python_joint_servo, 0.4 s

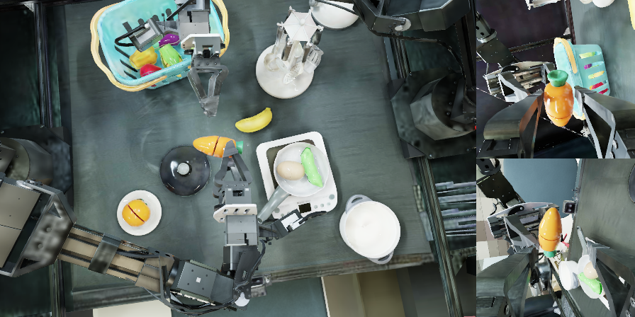R joints -26 41 -31 67 103 -26, 27 38 218, -93 11 -34, 35 12 -93, 56. L joints -32 38 -17 69 106 -20, -49 14 207, 97 -13 -22, -20 15 -97, 34. Camera -132 11 712, 14 -2 -99, -14 -99 0
right.servo_j([-0.452, 0.713, -0.544, 1.166, 1.800, -0.446])
right.gripper.move(0.056)
left.servo_j([-0.550, 0.668, -0.297, 1.197, 1.855, -0.356])
left.gripper.move(0.034)

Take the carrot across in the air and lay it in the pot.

right.servo_j([-0.433, 0.731, -0.501, 1.249, 1.815, -0.370])
left.servo_j([-0.555, 0.687, -0.296, 1.224, 1.867, -0.374])
left.gripper.move(0.000)
